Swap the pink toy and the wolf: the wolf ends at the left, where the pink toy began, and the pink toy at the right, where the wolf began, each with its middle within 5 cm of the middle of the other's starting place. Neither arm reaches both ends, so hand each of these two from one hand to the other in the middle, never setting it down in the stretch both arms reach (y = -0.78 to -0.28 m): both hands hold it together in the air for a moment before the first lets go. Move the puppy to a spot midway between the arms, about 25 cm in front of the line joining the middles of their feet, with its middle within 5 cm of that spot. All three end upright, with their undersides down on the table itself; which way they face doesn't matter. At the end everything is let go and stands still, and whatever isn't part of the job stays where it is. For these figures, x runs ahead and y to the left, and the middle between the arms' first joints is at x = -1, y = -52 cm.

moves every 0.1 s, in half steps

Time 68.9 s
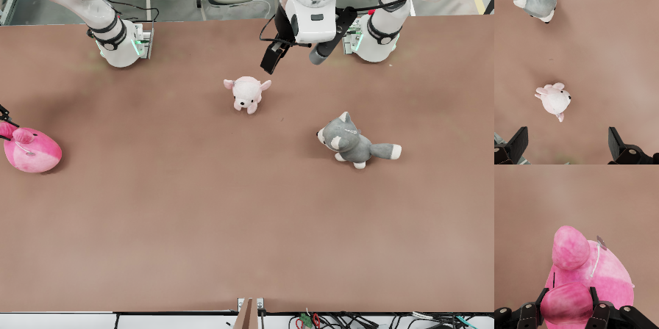C571 R298723359551584484468501405050e350602423 L515643364483598512444500417089e607596442

R500508490
R500508490
R500508490
R500506492498498500538
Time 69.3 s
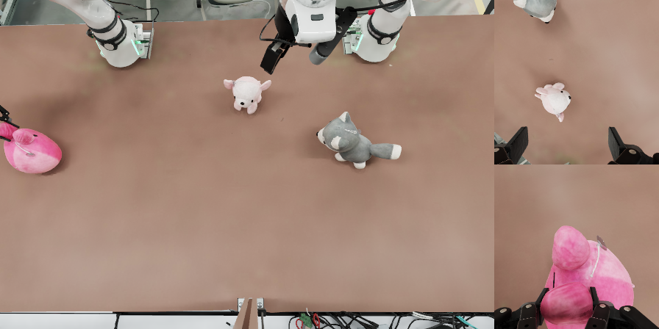C571 R298723358552584483469500405050e350603423 L515643364483598512444500417089e607596442

R500506496500498500538
R500504498500498500538
R500504500500500500531e494498504
R488480502500500500517e490492516
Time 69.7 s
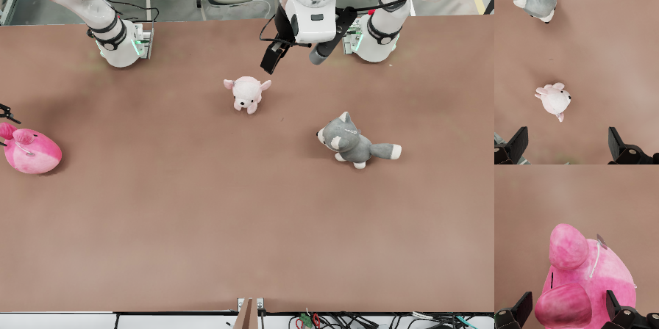C571 R298725357552584484470500405086e350604421 L515643364483598512444500417089e607596442

R476458506
R460430514
R456410522
R470418524
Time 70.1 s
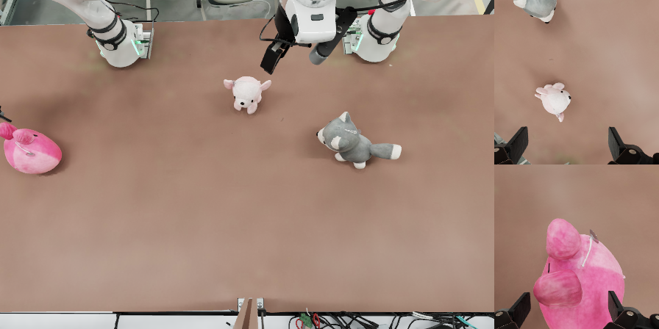C571 R292720357551584483470499405088e348604422 L515643364483598512444500417089e607596442

R474412526
R480412528
R484416528
R490418526
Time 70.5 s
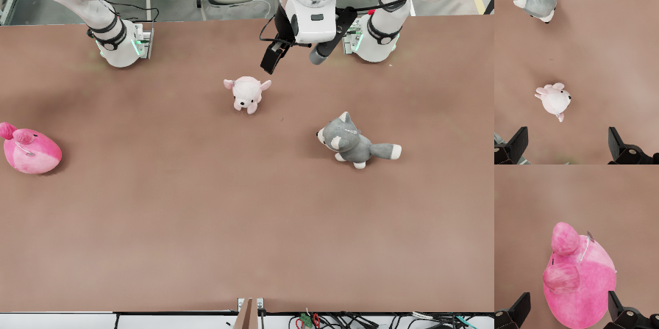C571 R288711358551584482471498404088e347602424 L515643364483598512444500417089e607596442

R496426524
R500434522
R504442522
R504448522
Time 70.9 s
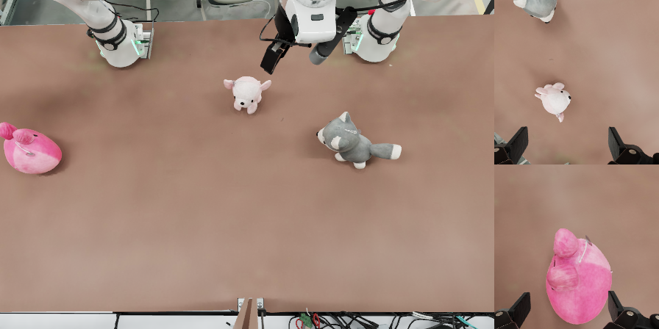C571 R286705358552584482471498404088e346601427 L515643364483598512444500417089e607596442

R504452524506504498500
R504458524506504498500
R506458524
R506458524
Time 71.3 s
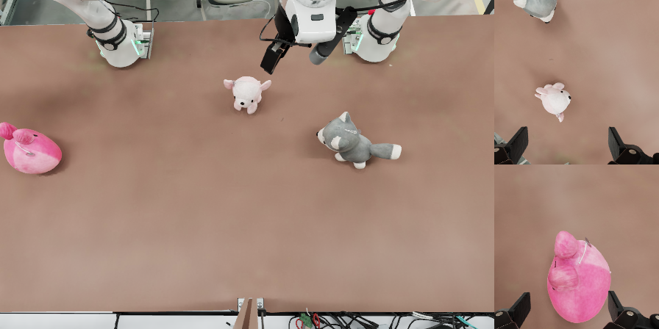C571 R286702358552584482471498404088e346601428 L515643364483598512444500417089e607596442

R508458524
R508462522
R508466522
R508470524
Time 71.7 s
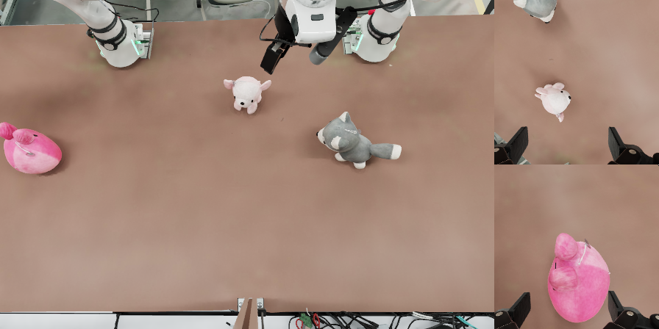C571 R286701358552584482471498404088e346600428 L515643364483598512444500417089e607596442

R508474524
R508474524
R510474518
R510480512
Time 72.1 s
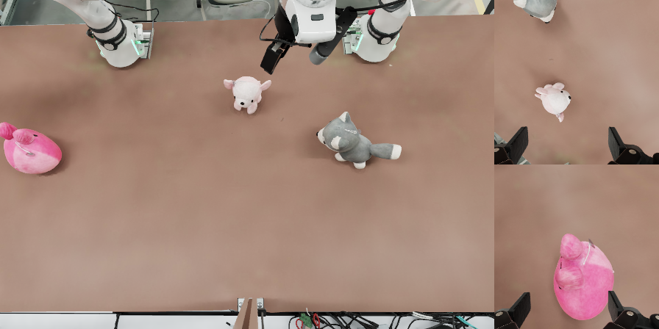C571 R286698360552584484470500405088e346599430 L515643364483598512444500417089e607596442

R510490506
R510502502
R508510502
R502512500
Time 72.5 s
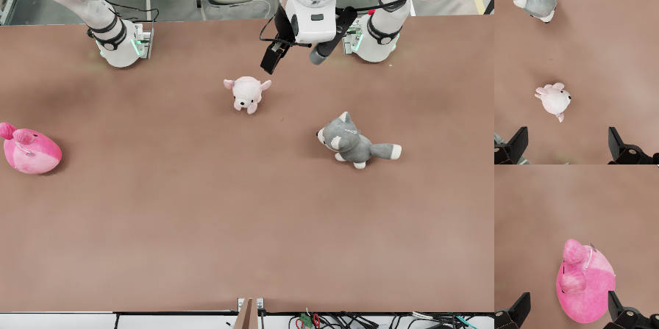C571 R287696361553583483469500405088e347598433 L515643364483598512444500417089e607596442

R496510498
R492506496
R490504496e496500502
R492504496
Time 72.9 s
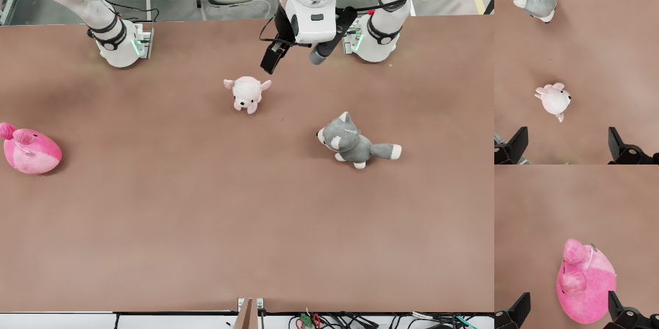C571 R287697361552584483469500405088e347598433 L515643364483598512444500417089e607596442

R494504498
R498502498
hold
hold
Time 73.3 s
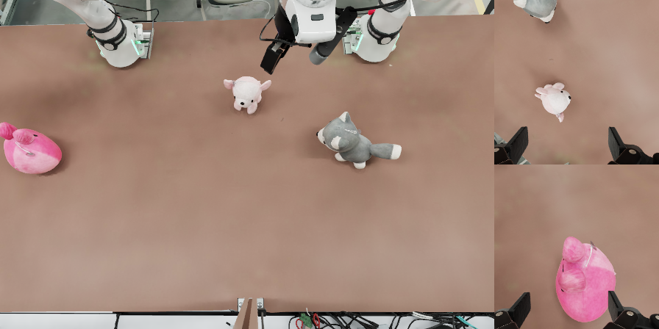C571 R287698361552584484469500405088e346598433 L515643364483598512444500417089e607596442

hold
hold
R500496498
R500494498
